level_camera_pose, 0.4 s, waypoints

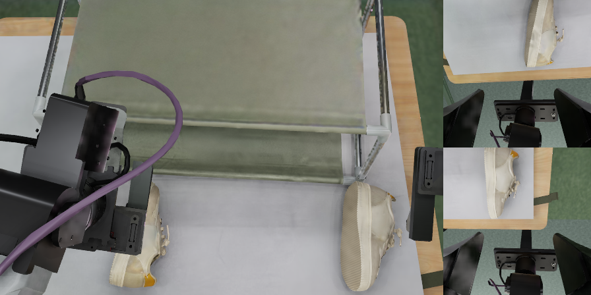R 258 653 208, -5 90 43, 100 8 -5, 87. L -174 649 207, -8 91 41, 98 13 -11, 87. Camera 864, -2 90 43, 100 2 0
R564663302495590543600508495087 L457662302492591541598513489087

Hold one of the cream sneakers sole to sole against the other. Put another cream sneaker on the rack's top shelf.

R554688296485586550598521494087 L465687294496586551595519476087
